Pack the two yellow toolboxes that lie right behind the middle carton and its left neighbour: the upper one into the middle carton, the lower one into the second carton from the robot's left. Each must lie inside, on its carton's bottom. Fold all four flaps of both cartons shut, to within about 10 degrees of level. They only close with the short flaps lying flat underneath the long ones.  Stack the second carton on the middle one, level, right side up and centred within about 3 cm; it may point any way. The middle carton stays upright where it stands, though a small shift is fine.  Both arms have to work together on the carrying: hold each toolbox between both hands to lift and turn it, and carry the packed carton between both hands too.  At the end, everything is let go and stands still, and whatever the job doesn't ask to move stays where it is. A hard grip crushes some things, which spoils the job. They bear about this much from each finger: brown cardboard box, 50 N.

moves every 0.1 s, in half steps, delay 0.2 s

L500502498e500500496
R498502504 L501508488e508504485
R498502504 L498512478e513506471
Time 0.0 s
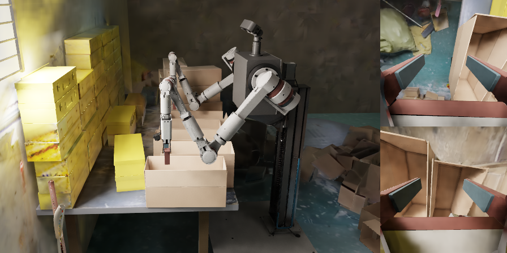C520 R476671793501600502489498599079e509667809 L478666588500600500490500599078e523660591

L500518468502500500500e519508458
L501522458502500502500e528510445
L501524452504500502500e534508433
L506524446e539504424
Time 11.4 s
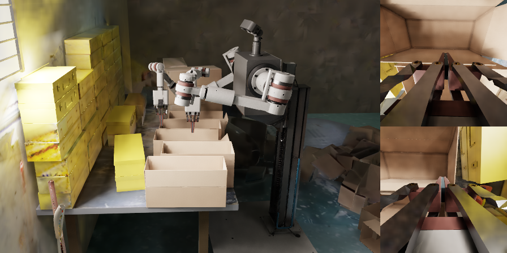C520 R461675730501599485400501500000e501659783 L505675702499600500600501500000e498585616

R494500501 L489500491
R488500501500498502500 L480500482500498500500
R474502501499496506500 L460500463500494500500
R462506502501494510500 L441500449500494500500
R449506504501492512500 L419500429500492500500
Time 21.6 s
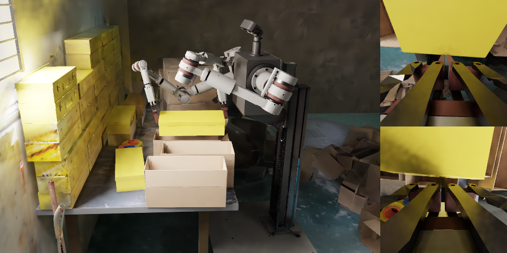C520 R457666715525594476505474404000e493645772 L552659716521596517491485598000e504564623

R506498501 L490500499
R508500501 L492500501
R508500501 L492500501
R506498501 L490500501
R506500501 L490500501
R508500501 L492500499
R508498501 L492500499
R506500501 L490500501
R506500501 L490500501
R508504501 L490504499
R508510501 L492510497
R506522499500500498500 L491522493500500502500
R506532497 L489532489
R508542499 L491536491
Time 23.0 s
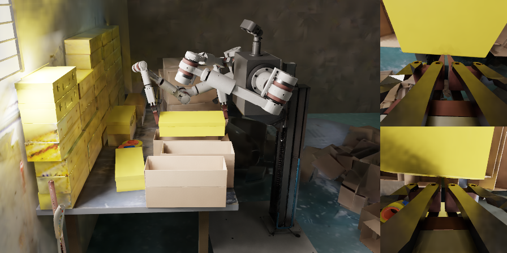C520 R458668715525594476505474404000e494647772 L552661716521596517491485598000e503565623

R508546501500500496500 L490538495
R506548501 L488540497
R506550501501498494500 L488542499
R504546502501496494500 L486540498e492536501
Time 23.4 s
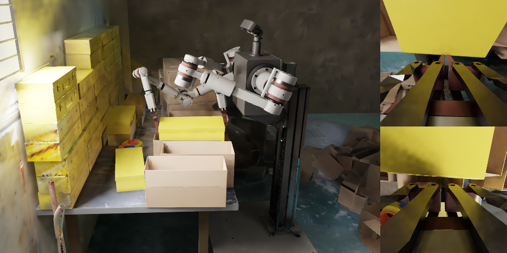C520 R457678714524594476504474404000e496651773 L551669715521596517492485598000e502569623

R500540502 L484540498e492536501
R494532501500498500500 L480540500500500504500
R490524501500498502500 L474538499499500508500
R490522503500498502500 L476538499499498508500
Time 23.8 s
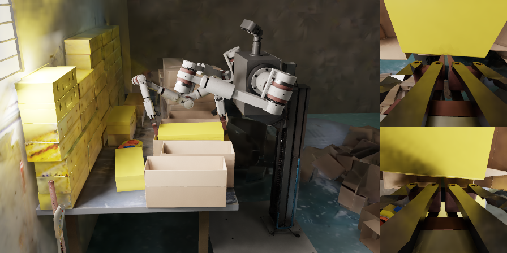C520 R455687714526594476504474404000e498654774 L549678715520597517492484598000e501574624

R490522503500498504500 L476538499499498508500
R496526502502498504500 L480544498499498508500e493536505
R502528502502498504500 L486548498499498508500e493548507
R506528503500498504500e508516521 L494550501
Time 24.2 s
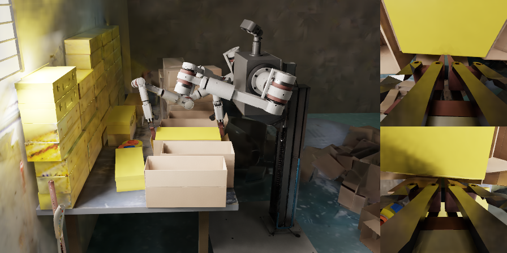C520 R452692715521595476505474403000e499656776 L546686715514597517493484598000e501578626

R508528501500498504500e510518523 L496550500500498504500
R506526505502498504500 L494542499
R508524503 L494536499500498504500e496546502
R508520503500498502500 L492532499e496552498
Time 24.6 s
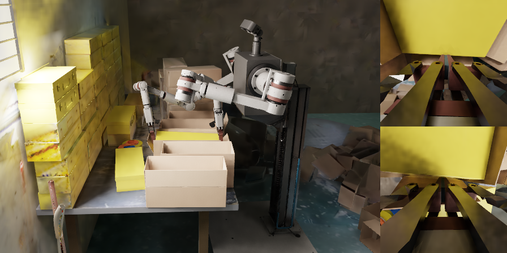C520 R452698715518595476506475403000e501659779 L546696715512598517494483598000e500586628

R508518501 L496530500
R508514501500498502500 L494520499498498504500
R506508501 L492512499
R504504500e493496513 L494506501e497542488
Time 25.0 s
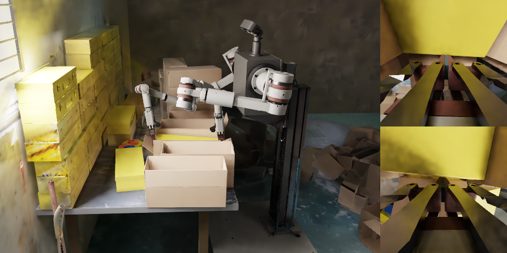C520 R452701715515596476507474404000e502661781 L546702715510598517494484598000e499594628

R502502500e490492515 L496502502e496550481
R500500504 L502500502502498498500
R498500502 L500500500
hold
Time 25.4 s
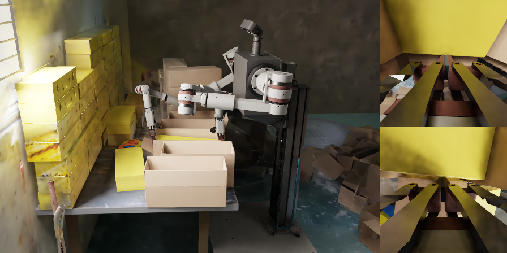C520 R452701715515596476508475404000e502661782 L546703715509598517494484598000e499599627

R502498500 L496500502e501528490
R500498500 L498500502e501534490
L502500502
R500500500
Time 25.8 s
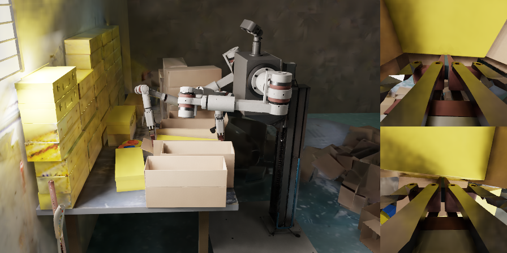C520 R451701715516596476508475404000e501660782 L546703715509598517494484598000e499602626

L498500500500498498500
L500500500e501528490
R500500500e493494509 Le503534490
R498498500e491492509 L504500502
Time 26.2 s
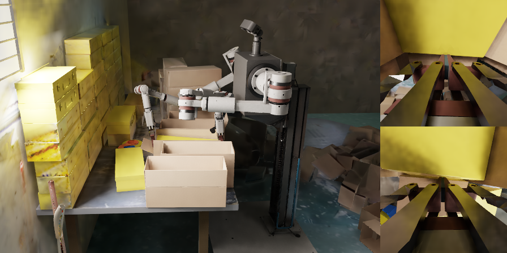C520 R451702715517596476508475404000e501660782 L546703715509598517493484598000e499605625

R498498502 L504500500
R498494500 L504494500
R494488501 L508488501e503520494
R494488501 L508488501500500498500e503526492
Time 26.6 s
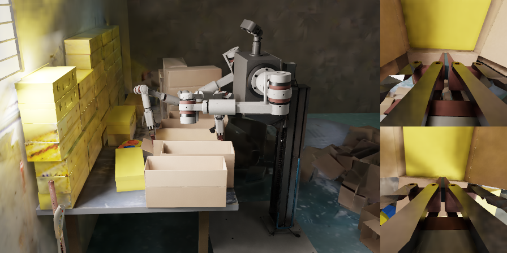C520 R452701715518596476508475404000e500659783 L545703715508598517492484598000e500609624

R496490500 L508490501
R488492501504504502500 L512490499502504496500
R482492500505506507500 L518486502505506494500
R468484502509510513500 L532476504505508492500
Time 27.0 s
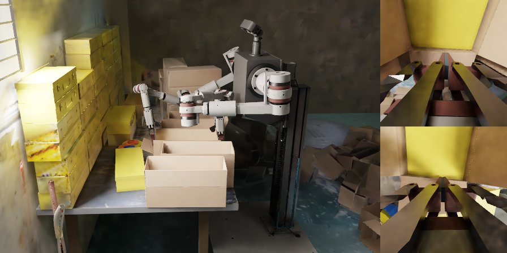C520 R451699715517596477508475403000e499657783 L546701715509598517493484598000e500611624

R455478505514516518500 L546466503507512491500e504526486
R445478502511512513500 L554468502508512485500e506538485
R440480499505506509500 L562472505506508479500
R440482499503502506500 L560480501504506480500
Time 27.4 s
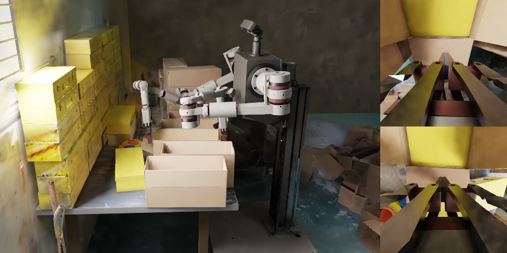C520 R442695716506598484501483401000e496653781 L554695715518596520499479598000e500614622

R442486500 L559484498502506480500
R458488499 L542490501502504484500
R474492501 L528494501501502490500e508530497
R486496498e501496488 L514496500e506524499
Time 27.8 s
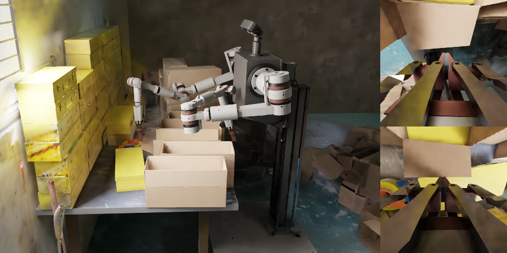C520 R430692716503599485500485401000e491646778 L566691715532592521501478598000e501619620

R498500500e505506490 L506498501
hold
hold
hold
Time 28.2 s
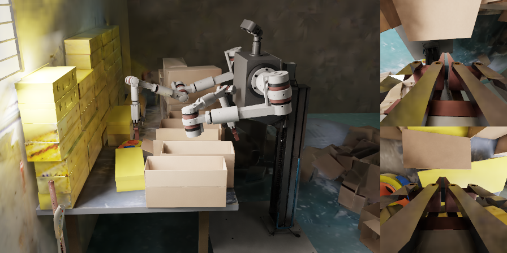C520 R428692716502599485500485401000e490644776 L569691715534592521500477597000e502622620

hold
R500504500 L500510500
R500508500 L502522502
R502518498 L502542504500500498500
R504526498 L504558504500500496500
R508538497500500502500 L502558502e517552488
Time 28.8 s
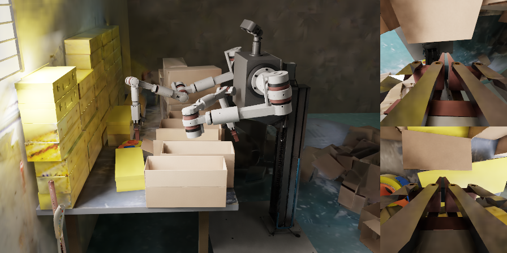C520 R428693716503599485500485401000e491645777 L568695716534591522501477597000e503625620

R508548497 L498554502502498500500e519550488
R518532500 L492528503502498504500
R524512501 L482504502499498508500
R528488499 L478476502501498508500
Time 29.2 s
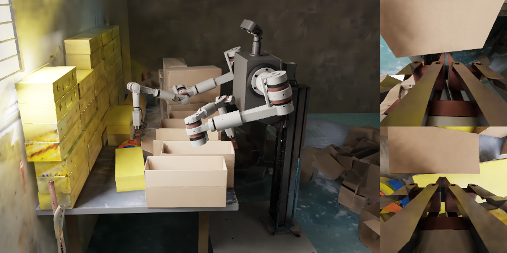C520 R430701715502599485501485401000e494649777 L568706716534591523500476597000e505632618

R530466499500500496500 L478454500501498508500e494482503
R538460500 L462444502499496512500e491472509
R544458499500498496500 L449440502498496516500
R554464502501498494500 L436450501498496520500
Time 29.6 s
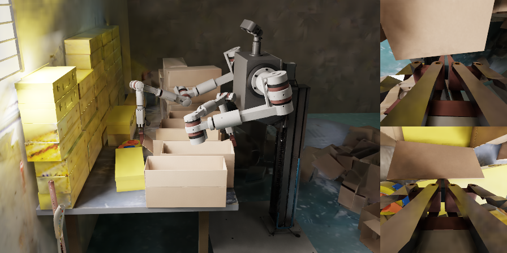C520 R437696716503599486500486401000e495652778 L563698717528593523499476597000e504628619

R560472503501500494500e521524488 L422462499495496524500
R566492503499500492500e530534487 L418484497492496517500
R574508500499498490500 L416504495491498513500
R568534501501498490500 L424530498491498507500
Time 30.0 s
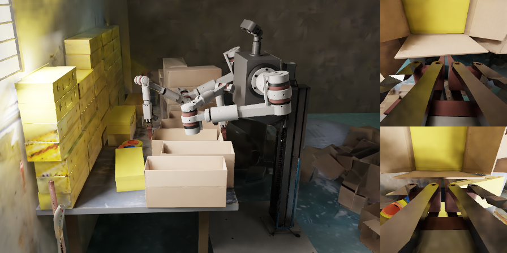C520 R450690716509599486500486401000e499656777 L546690717512597520500480598000e501618621

R563554499501498488500 L434550499490498503500
R546558501501498488500 L454556499494498503500
R528556501501498492500 L474556499498498504500e508534499
R513526506503500494500 L477526493496500504500e504520500
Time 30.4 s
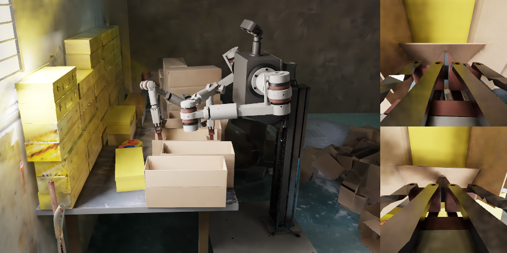C520 R462698716516598487500486401000e504662777 L532697716507599514500486599000e501616621

R505496509 L477496491496500502500
R500466516506500499500 L453466487491498505500
R499442524510500499500 L432444480487498507500
R497432526508500499500 L430434476487500507500
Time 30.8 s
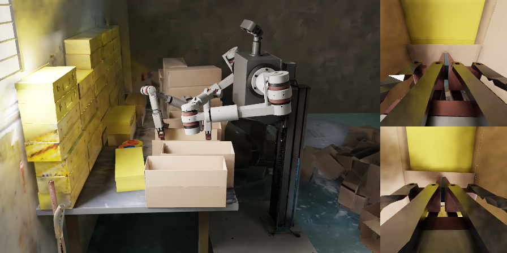C520 R466701718521597490500490401000e505663777 L525700713505599509499491600000e501617622

R496430532508500499500 L431430472487500507500
R497432542506500499500 L454434463491500505500
R498436550e483480506 L475436455
R496456554e492492515 L488454446
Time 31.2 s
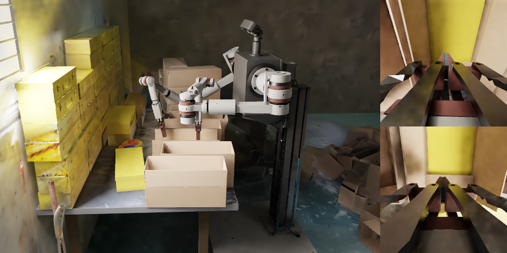C520 R466686725522597496501496400000e500658777 L511685708500600500500500600000e499606620

R496472552 L496472443
R499488542 L498488460e498484462
R499500528 L499498476e498490478
R499502512 L500500486
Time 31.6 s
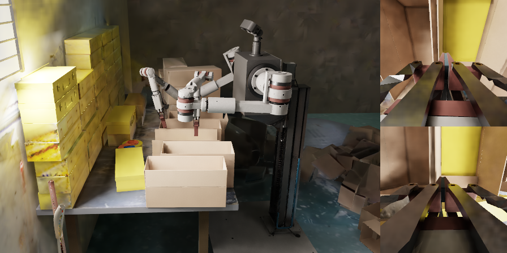C520 R465679736522597496500496400000e498656780 L510678697500600500500500600000e498601612

L500500496
hold
hold
R498506500 L498508498
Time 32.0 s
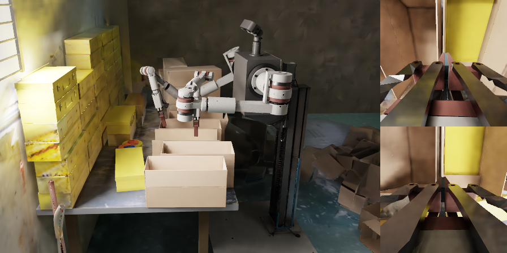C520 R465679738522598496500496400000e498656782 L510678696500600501500499600000e498600609

R494512499 L498516498
R492522501 L496526496
R492530501 L496536496
R496524500 L498528496
R500518500 L502518498
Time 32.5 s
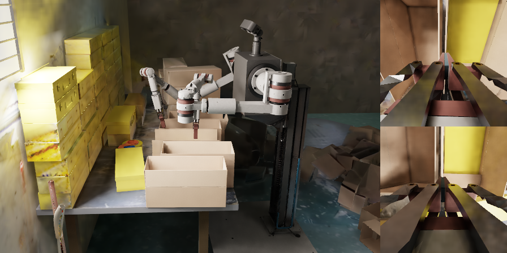C520 R464682737522598495501495400000e498657783 L509683695499600500499500600000e498602608

R501508494 L501508506
R500502486 L501504510
R499504470 L499506524
R501506458 L500506538
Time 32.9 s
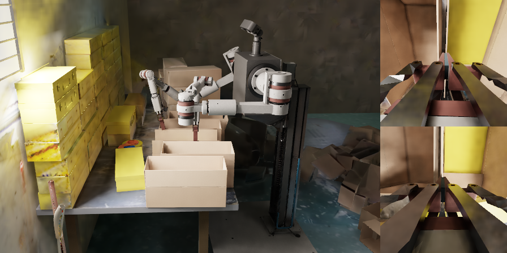C520 R463684736522597495500495400000e499658782 L509684696499600501500499600000e498604610

R501510452 L501510544
R502514450 L503514549
R502500464 L502500534
R500484478 L502486520
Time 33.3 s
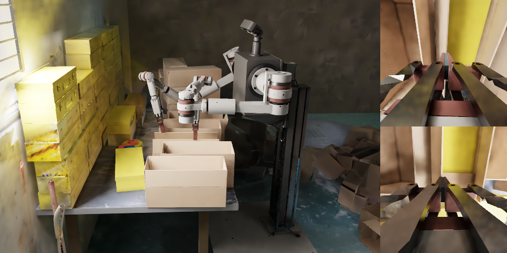C520 R463686726521598495501495400000e499657777 L509686706500600501499499600000e498604617

R500482504 L500482496
R499484526 L499484474
R498506536 L498504466
R500524536e514522520 L500522466
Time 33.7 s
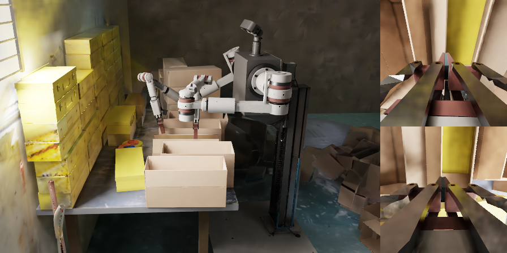C520 R464684726522597496500496400000e499656775 L509684705500600500500500600000e499604619

R501534510e516520502 L501534490e500508496
R500538480 L500538518e502510522
R502540468 L501540530
R502542462 L502544536
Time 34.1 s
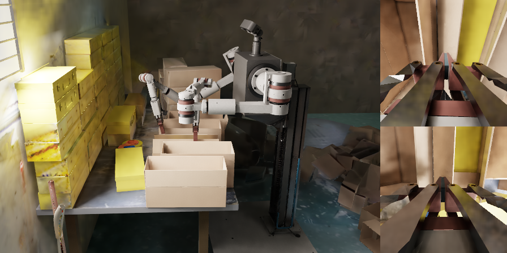C520 R463689729522598495500495400000e501659777 L509690702500600500499500600000e499606616

R503548470 L503548528
R504552480 L502552518
R501542490 L501542510
R502528498 L502530502
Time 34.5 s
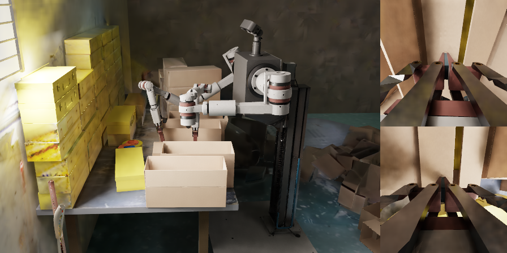C520 R463699722522598495500495400000e504661774 L509700709500600500499500600000e500610622

R502514500 L500514500
hold
hold
hold
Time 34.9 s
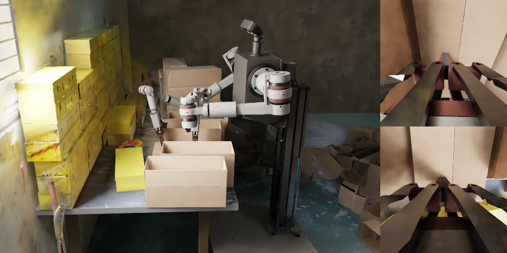C520 R463703722522598495500495400000e506663774 L509703709500600500499500600000e500612623

R500490498 L500492498
R500480496 L502482496
R501460492 L501460492
R501442488 L501442490
R500424482 L502424484498500500500
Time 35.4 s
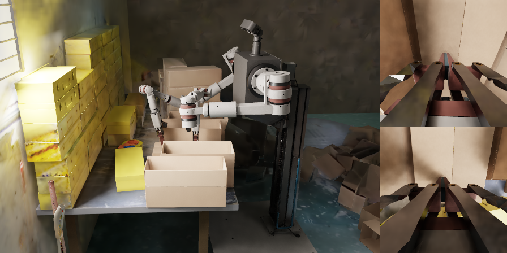C520 R464700721523597496500496400000e504661773 L510700709500600500500500600000e500610622

R503412476 L504412478
R508422465495500506500 L518422468496500498500
R515434455491500507500 L533436457494500495500
R524454442487500507500 L550458445491500493500
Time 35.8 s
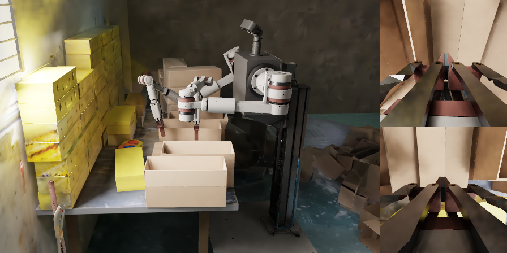C520 R464682716520598495500495400000e501655767 L512683703502600498500502600000e499602619

R530470433485500508500 L562476430487500489500
R536482428483500510500 L571488423485498486500
R541492422481502512500 L577496420483498488500
R541494424483502510500 L579498420483500488500
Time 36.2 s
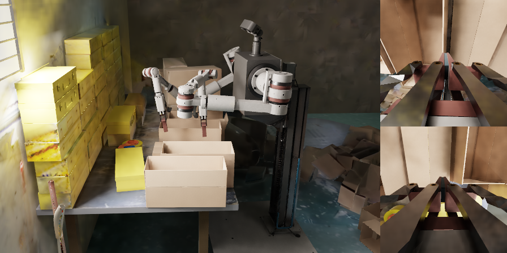C520 R471675703514598485500485401000e504655760 L525677689510599488499512599000e498598614

R540494426483502510500 L577498422483498486500
R535496437485502508500e521518494 L563498437487498489500
R528496451487500507500e510512503 L550500449491498491500
R517498470493500505500 L534500464492498495500
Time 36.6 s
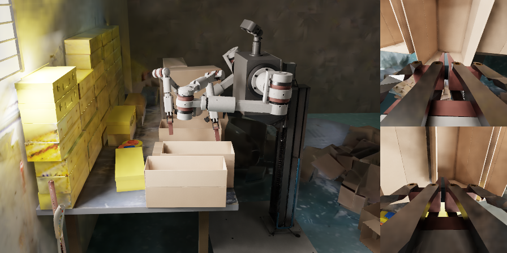C520 R480674686507595471500471404000e511660755 L541676672519595477499524597000e498599610

R510498479496502504500 L519500478494500497500
R505500490 L509500491
Re493498509
Re491496509
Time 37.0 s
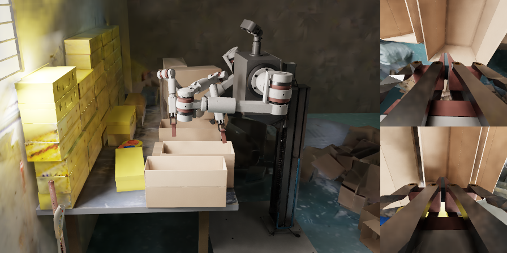C520 R481673682504594467500467406000e513661755 L546676667521594473500527596000e498600608

hold
hold
hold
L504510500
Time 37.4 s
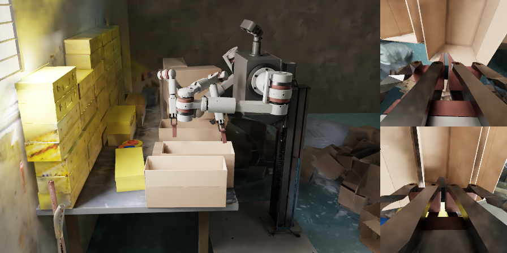C520 R482674682504594467500467406000e513662756 L546676667521594473500527596000e498600608

L508520501
L518536504
R500502500e486496515 L523550507498500498500
R500512498e488500519 L534544504494500499500
R498520498 L540534500490500501500
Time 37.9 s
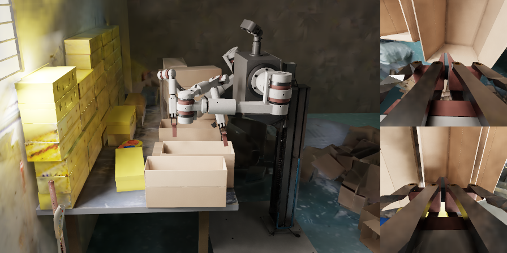C520 R482673682504594467500467406000e512662756 L549683667522594473500528596000e498604611

R501522494 L546522501490500497500e508534541
R500522496 L550516502493498493500e508538533
R506526501 L546516503497498492500
R510530503e499514528 L536516500499498490500
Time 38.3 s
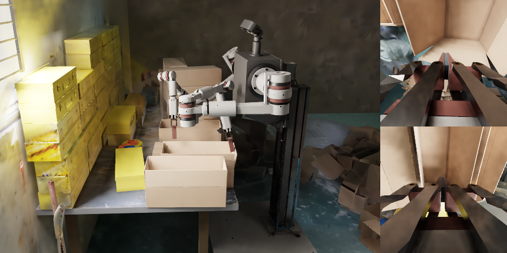C520 R482677681503594466500466406000e512663759 L559689668524591467499534594000e499610617

R511534505e498514532 L522512498499498492500
R511534509 L512510497
R513526507 L485498494e502516480
R513518507 L459484487504502502500e498506464
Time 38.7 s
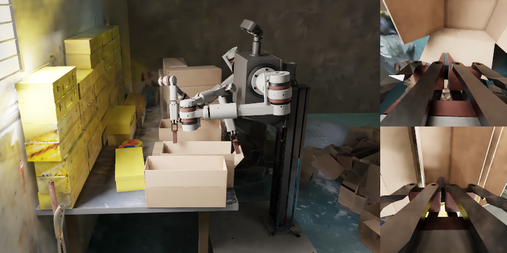C520 R483684682503594467500467406000e513666763 L564691668529590466500535594000e500615617

R511514509 L438480481508500505500
R513514509e493506525 L422478473508500505500
R509508507e489500525 L422488463510500501500
R501504506 L426498458512498497500
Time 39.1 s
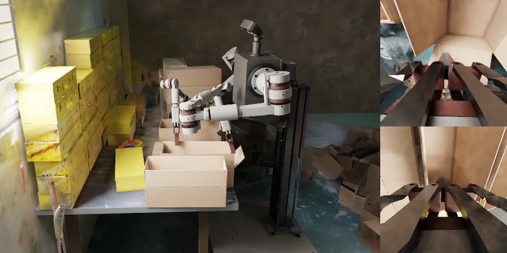C520 R486687684504594467500467406000e515669766 L553688664527591469500532595000e500615607

R499502512 L437502455510496497500
R498502520 L447502456508496499500
R490502519 L458500465506498501500
R484500518 L463500474506500503500e515512455
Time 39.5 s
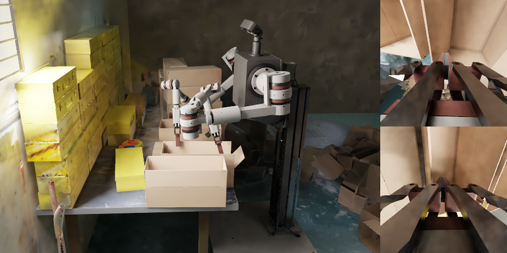C520 R485688686503594467500467406000e514669769 L539688655528593477500524597000e502613589

R479500512e480488520 L461500486508500505500e514514463
R473500503e476486515 L462500498511500507500
R472486497 L459484506511502509500
R477472491 L458468512509502509500
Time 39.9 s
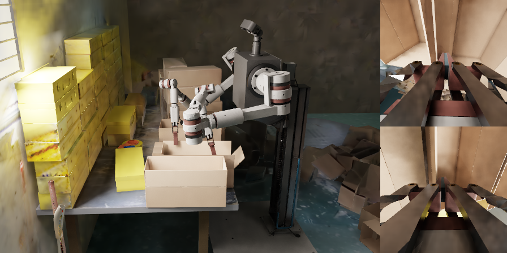C520 R481688689503594467500467406000e511668771 L530688651524595482499518598000e504614580

R479456486 L462452518507502511500
R482444480 L463438524507500513500e491472511
R486456482 L472452519505500509500e493484511
R491472487 L484470514504502504500
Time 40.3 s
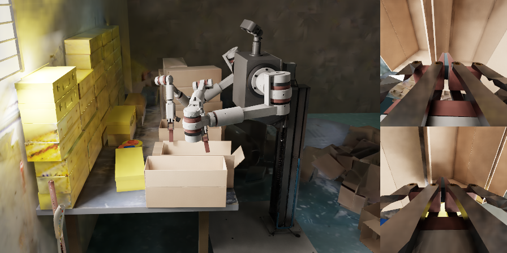C520 R476679686503594467500467406000e507662769 L522678655516598488499512599000e504610578

R497486494 L491484507
R500496498 L498496502
hold
hold
